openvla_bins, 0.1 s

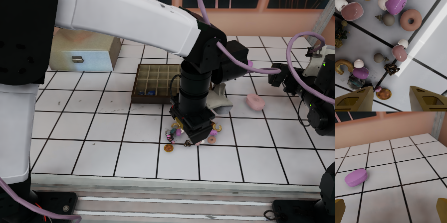R 360 -110 610, 14 -54 83, 98 19 -4, 93. L 52 48 524, 0 69 72, 50 63 -60, 31. Camera 468, -1 -69 -72

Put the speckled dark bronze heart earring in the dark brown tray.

128 128 128 128 128 128 255 127 131 131 128 128 129 84
